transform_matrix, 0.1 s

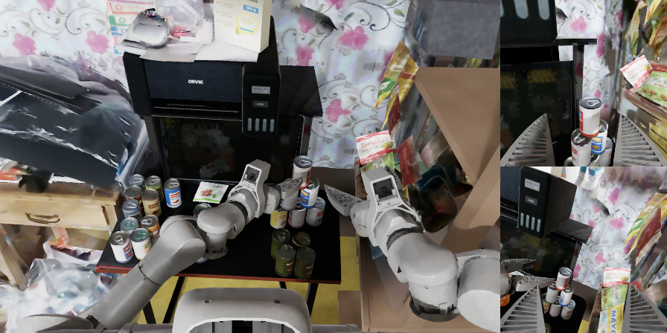R 434 -237 436, 93 5 -36, 16 -94 29, 119. L 610 -101 286, 82 -48 -30, -50 -86 0, 99. Camera -180 -1 1040, 73 -1 -68, 0 -100 2
right matrix: 0.324 0.163 0.932 0.434 0.331 -0.942 0.050 -0.237 0.886 0.292 -0.359 0.436; gripper: 0.119
left matrix: 0.257 -0.504 0.825 0.610 -0.153 -0.864 -0.480 -0.101 0.954 -0.003 -0.299 0.286; gripper: 0.099

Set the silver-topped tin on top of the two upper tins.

left matrix: 0.263 -0.518 0.814 0.602 -0.151 -0.856 -0.495 -0.096 0.953 0.007 -0.304 0.284; gripper: 0.100
